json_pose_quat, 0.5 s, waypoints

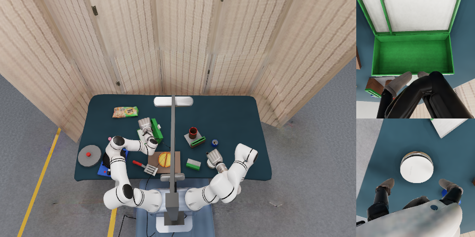R 264 -285 62, 14 -26 -96, 86 50 -1, 86, tips 13 77 140, 6 153 151, -8 78 94, -25 81 77, -43 76 77. L 508 146 114, 18 -50 -85, 95 32 1, 10, tips 16 97 112, 43 108 138, 34 76 79, 51 74 70, 61 80 51. Camera -149 -3 1396, 49 -3 -87, -5 -100 1
{"right": {"position": [0.264, -0.285, 0.062], "rotation": [0.125, 0.493, 0.858, -0.077], "gripper": 0.086, "thumb": [0.013, 0.077, 0.140], "index": [0.006, 0.153, 0.151], "middle": [-0.008, 0.078, 0.094], "ring": [-0.025, 0.081, 0.077], "little": [-0.043, 0.076, 0.077]}, "left": {"position": [0.508, 0.146, 0.114], "rotation": [0.225, 0.562, 0.780, -0.157], "gripper": 0.010, "thumb": [0.016, 0.097, 0.112], "index": [0.043, 0.108, 0.138], "middle": [0.034, 0.076, 0.079], "ring": [0.051, 0.074, 0.070], "little": [0.061, 0.080, 0.051]}}

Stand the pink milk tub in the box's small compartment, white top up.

{"right": {"position": [0.264, -0.284, 0.062], "gripper": 0.092}, "left": {"position": [0.493, 0.311, 0.078], "rotation": [0.017, 0.631, 0.775, 0.006], "gripper": 0.031, "thumb": [0.018, 0.095, 0.116], "index": [0.044, 0.117, 0.141]}}
